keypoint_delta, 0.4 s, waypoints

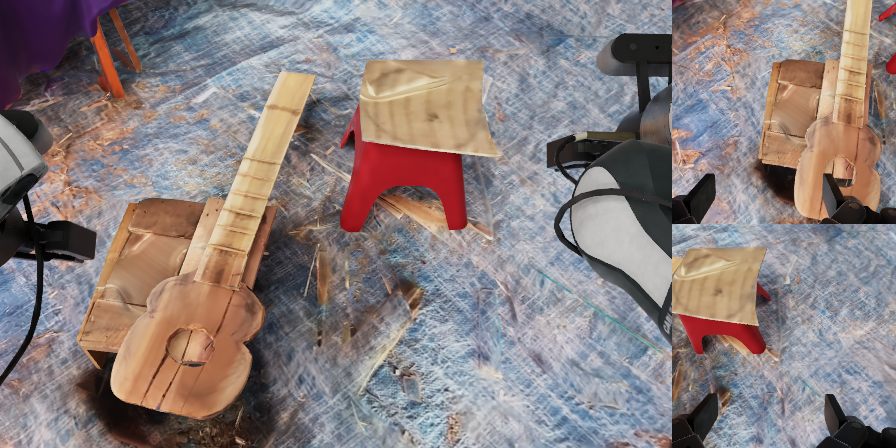R 302 578 478, -4 86 52, 100 4 2, 89. L -304 583 357, -1 92 38, 100 1 -1, 89. Camera 949, 1 83 56, 100 -1 0

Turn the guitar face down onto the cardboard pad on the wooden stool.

R543582648475454504359499498 L572551598505515434506517454
